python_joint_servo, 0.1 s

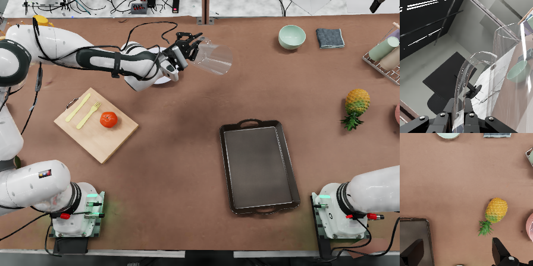R joints 4 -1 -8 -90 1 83 -7, 520 -545 477, -10 1 -99, 8 -100 -2, 89. L joints 20 57 -60 -107 -146 139 -110, 636 28 250, 62 -78 6, -49 -44 -75, 15. Camera -89 14 1026, 36 2 -93, 0 -100 -2
right.servo_j([0.078, -0.012, -0.136, -1.564, 0.023, 1.450, -0.121])
right.gripper.move(0.089)
left.servo_j([0.342, 0.988, -1.050, -1.868, -2.555, 2.425, -1.912])
left.gripper.move(0.015)

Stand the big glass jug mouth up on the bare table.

left.servo_j([0.321, 1.145, -1.102, -1.804, -2.560, 2.413, -2.105])
left.gripper.move(0.000)
